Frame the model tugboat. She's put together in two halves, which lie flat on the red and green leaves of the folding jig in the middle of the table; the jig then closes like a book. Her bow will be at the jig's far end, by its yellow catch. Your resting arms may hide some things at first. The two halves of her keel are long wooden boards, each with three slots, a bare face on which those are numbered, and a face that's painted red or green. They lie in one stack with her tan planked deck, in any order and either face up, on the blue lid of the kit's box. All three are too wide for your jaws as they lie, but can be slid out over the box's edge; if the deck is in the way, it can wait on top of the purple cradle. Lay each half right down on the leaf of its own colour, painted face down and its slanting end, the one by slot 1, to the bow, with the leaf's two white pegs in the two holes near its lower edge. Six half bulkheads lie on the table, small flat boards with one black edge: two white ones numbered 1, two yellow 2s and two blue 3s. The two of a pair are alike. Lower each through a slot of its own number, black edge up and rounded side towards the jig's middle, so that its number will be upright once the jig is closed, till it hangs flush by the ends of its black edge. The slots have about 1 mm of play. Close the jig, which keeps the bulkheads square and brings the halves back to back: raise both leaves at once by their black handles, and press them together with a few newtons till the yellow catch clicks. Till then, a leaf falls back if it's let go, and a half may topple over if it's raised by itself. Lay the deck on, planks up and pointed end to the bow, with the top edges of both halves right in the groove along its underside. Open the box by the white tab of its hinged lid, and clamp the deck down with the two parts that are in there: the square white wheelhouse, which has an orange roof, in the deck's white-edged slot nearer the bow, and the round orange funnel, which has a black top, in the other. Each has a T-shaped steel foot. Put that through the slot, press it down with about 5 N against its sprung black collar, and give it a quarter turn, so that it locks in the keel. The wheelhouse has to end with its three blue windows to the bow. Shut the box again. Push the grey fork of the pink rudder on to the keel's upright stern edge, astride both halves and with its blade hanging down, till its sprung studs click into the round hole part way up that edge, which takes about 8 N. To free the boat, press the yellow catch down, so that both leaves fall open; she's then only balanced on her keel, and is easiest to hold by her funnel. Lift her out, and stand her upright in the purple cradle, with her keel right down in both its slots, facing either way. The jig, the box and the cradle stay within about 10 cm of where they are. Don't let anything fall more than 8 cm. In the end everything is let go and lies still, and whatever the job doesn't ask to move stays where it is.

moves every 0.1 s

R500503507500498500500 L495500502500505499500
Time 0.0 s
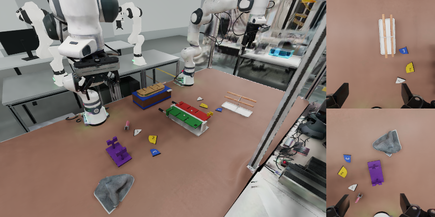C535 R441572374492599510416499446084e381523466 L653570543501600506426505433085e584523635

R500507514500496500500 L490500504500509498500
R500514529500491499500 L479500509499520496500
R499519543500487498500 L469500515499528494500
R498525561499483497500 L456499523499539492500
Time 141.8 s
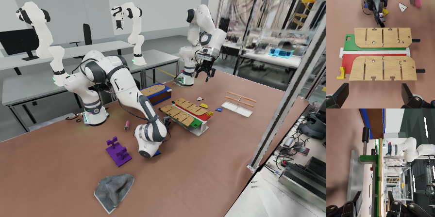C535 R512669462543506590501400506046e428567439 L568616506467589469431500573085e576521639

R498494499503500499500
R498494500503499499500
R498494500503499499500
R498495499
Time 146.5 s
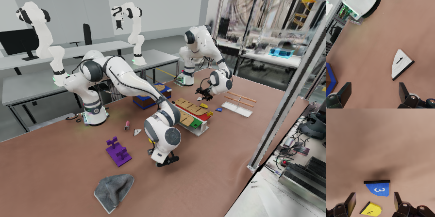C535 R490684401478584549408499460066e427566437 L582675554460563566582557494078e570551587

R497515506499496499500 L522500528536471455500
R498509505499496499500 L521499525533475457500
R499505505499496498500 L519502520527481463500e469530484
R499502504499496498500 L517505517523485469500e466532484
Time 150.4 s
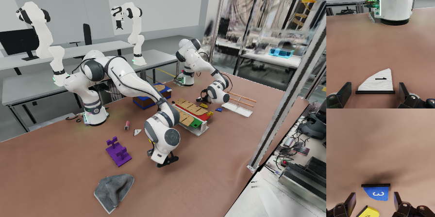C535 R489687402477584549409500458066e428566439 L589690564467551579592500539078e551578576

hold
L500500499500499500477
L500499500499499500477
L500500500499499500478
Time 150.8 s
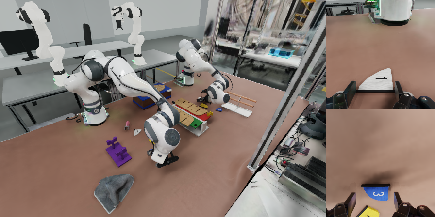C535 R489687402477584549409500458066e428566438 L589690563467551579592500539066e551579575

L499502500499500500490
L499502501499500500490
L499502501499500500490
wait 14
L499493501
L499485501
L499475498499505503490e487492507
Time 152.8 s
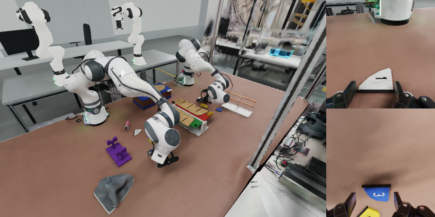C535 R489687402477584549409500457066e428567438 L589690563467552579592500539066e550579576

L498465496498509505490e483489509
L496457490496520511490
L494454485495528516490
L493450481495539521490
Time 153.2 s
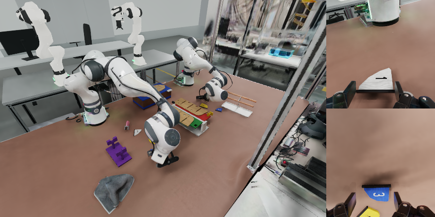C535 R489687402477584549409500457066e428567438 L587683560476554581597514520066e545575579

L495445476494546524490
L496443471495551527490
L497443468495552528490
L497444467497553528490
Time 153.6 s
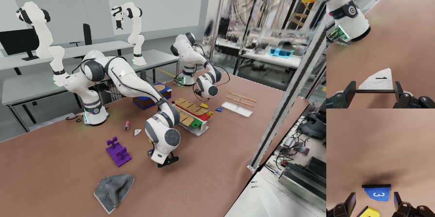C535 R489687402477584549409500457066e428567438 L584670552502557582586541470066e540567585

L499445466499553528490
L499446466501554528490
L499446466503554527490
L499446465505554527490
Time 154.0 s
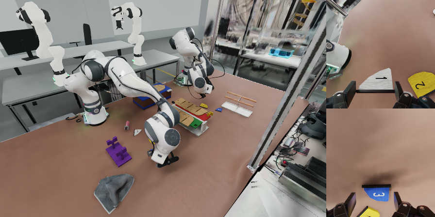C535 R489687402477584549409500457066e428567438 L581658542527562574541562433066e538557592

L500446465507554526490
L500448465509555525490
L501449465510555523490e521461527
L500452466512556522490e522463526
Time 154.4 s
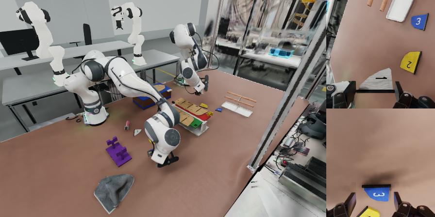C535 R489687402477584549409500457066e428567438 L578647532547566558481572434066e540548598

L500455467513557521490
L501462467515558520490
L502467467517559519490
L502475467519560517490
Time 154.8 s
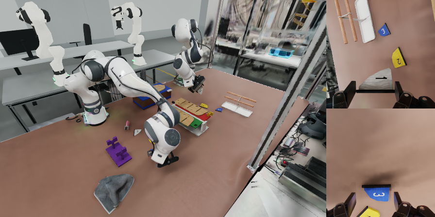C535 R489687402477584549409500457066e428567438 L574640522560572537433569473066e544541605

L502480466519560514490
L502485465520561512490
L503488465520561510490
L503490465521561508490
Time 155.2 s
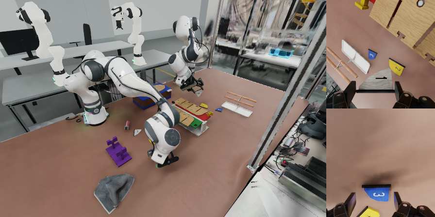C535 R489687402477584549409500457066e428567438 L571641512563576513425556536066e547536609

L504490465521561506490
L504490464521562504490
L503490464521562502490
L503490464520562500490
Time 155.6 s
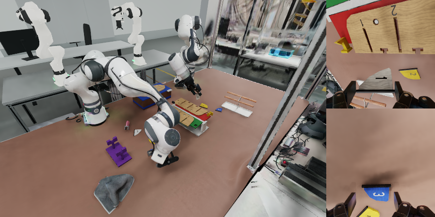C535 R489687402477584549409500457066e428567438 L568644503558581492463536586066e551534611

L502490463520562498490e528490505
L502490463519562496490e528492502
L503489463518562495490
L505488465515557494490
